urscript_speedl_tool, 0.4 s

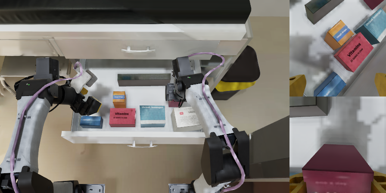R 138 829 329, -2 97 24, 100 2 0, 48. L -184 727 277, 55 80 24, 69 -28 -67, 80. Camera 920, 1 93 36, 100 -1 0

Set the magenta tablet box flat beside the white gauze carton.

speedl(in_tool([0.000, -0.001, 0.000, 0.00, 0.00, 0.00]), a=5) # right
rq_move(246) # right
speedl(in_tool([0.001, -0.001, -0.002, 0.00, -0.01, 0.00]), a=5) # left
rq_move(38) # left
